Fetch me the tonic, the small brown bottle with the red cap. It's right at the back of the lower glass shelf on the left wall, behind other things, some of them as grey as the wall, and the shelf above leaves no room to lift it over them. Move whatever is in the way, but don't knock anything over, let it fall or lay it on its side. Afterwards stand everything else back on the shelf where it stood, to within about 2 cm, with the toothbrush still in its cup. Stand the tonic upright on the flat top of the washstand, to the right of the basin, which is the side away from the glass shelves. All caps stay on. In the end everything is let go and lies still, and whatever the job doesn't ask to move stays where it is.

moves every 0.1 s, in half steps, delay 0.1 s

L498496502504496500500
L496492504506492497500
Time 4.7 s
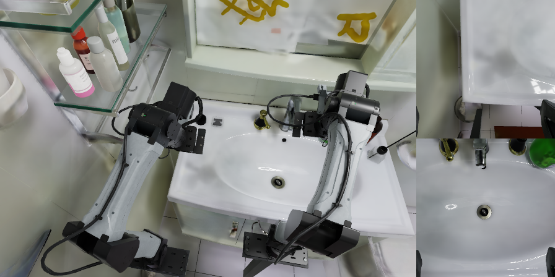C555 R577645358508588546599499484098 L481647352506589545599501485098

L491478513516484496500
L488466519524478496500
L480446524536474496500
L474430523544472498500
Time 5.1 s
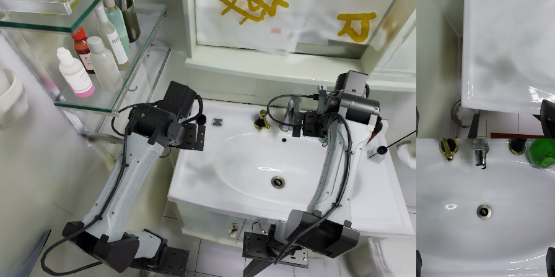C555 R577645358508588546599499484098 L481645354505586551600500491098

L470418519550472499500
L468412517552472501500
L467408513553474503495
L467404511553474505495
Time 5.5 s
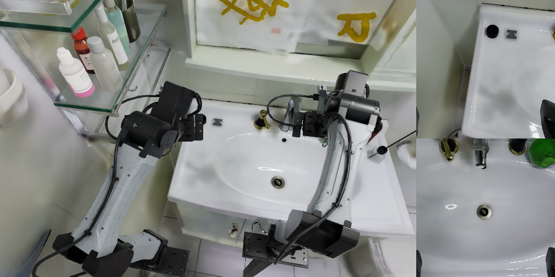C555 R577645358508588546599499484098 L480633358501570571600498501097

L468400503553476507493
L468396499553478509495
L467392489553478511492
L466390483554480513494
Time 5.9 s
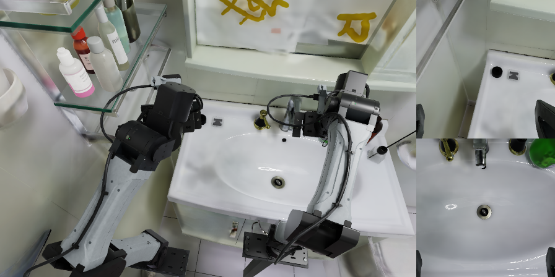C555 R577645358508588546599499484098 L479618361494548588600496508088

L465388471552478515488
L464388463550478517491
L455394456544474518484
L447404451538468518488
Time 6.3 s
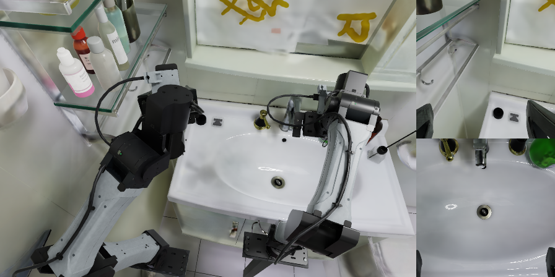C555 R577645358508588546599499484098 L478597357488516598599494513069

L433428456526464518487
L426454463514464517492
L431470471507468513500
L442480478505474510500
